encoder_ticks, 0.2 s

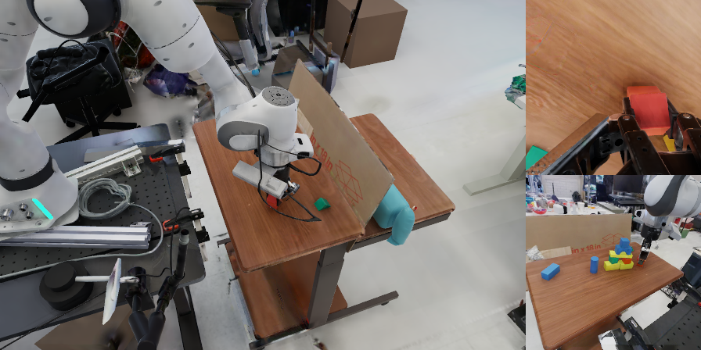R joints -16 38 4 -118 -3 156 -49, 564 -113 26, -1 1 -100, -64 77 1, 29. Camera 346 -739 837, 19 65 -73, 96 -29 -1
1865,2483,2098,707,2010,3827,1494,29

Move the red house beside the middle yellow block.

1873,2476,2092,706,2007,3822,1501,0
